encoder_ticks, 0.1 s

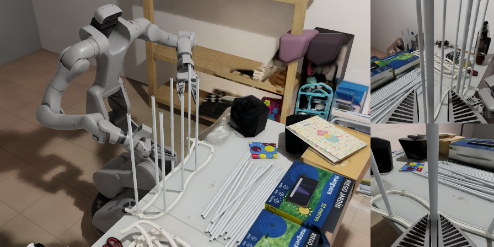R joints -99 -27 14 -137 12 -42 40, 324 -148 99, 66 58 -48, 66 -75 1, 10. L joints 65 59 -4 -152 -89 53 16, 310 -6 317, 60 -70 -38, -76 -65 0, 53. Base. Camera 1209 -1249 1246, -49 66 -56, 80 59 0
925,1741,2209,494,2190,1573,2507,10,2793,2720,2003,313,1036,2650,2225,53,0,0,2048

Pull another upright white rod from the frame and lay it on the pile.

927,1738,2206,497,2190,1558,2505,0,2793,2720,2002,316,1043,2650,2213,26,0,0,2048
